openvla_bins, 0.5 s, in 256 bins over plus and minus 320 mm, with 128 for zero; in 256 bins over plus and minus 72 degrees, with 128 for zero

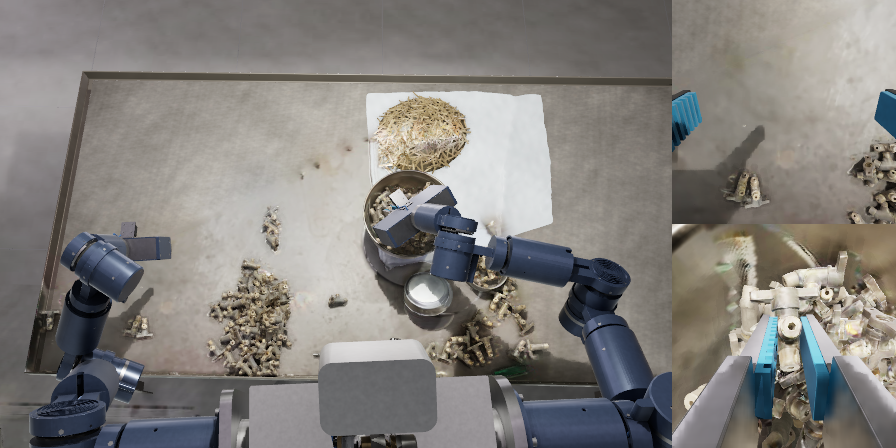R 123 -29 1320, -31 -9 95, 80 -56 20, 12. L -397 54 1225, 1 3 100, 100 -6 -1, 92. Camera 1329, -1 -33 -94

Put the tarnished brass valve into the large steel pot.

128 127 128 128 128 128 0 128 128 128 128 128 128 254
